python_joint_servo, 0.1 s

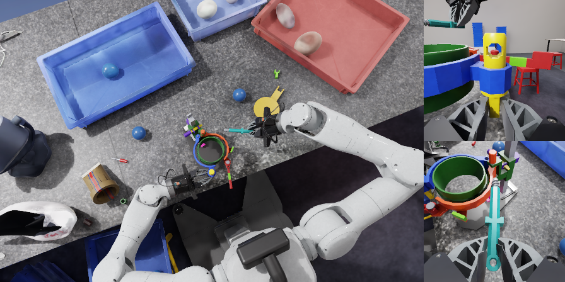R joints 51 -14 -58 -117 70 32 33, 401 -187 220, 30 55 -78, 88 -47 2, 13. L joints 40 -32 -3 -92 -56 -26 -49, 324 21 119, -7 -99 -14, -100 7 -2, 11. Camera 191 77 1257, 22 -10 -97, -41 -91 0
right.servo_j([0.893, -0.249, -1.005, -2.042, 1.218, 0.550, 0.571])
right.gripper.move(0.013)
left.servo_j([0.703, -0.555, -0.060, -1.612, -0.976, -0.448, -0.863])
left.gripper.move(0.011)

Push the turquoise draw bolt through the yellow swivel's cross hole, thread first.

right.servo_j([0.903, -0.246, -1.006, -2.082, 1.197, 0.547, 0.592])
right.gripper.move(0.000)
left.gripper.move(0.000)
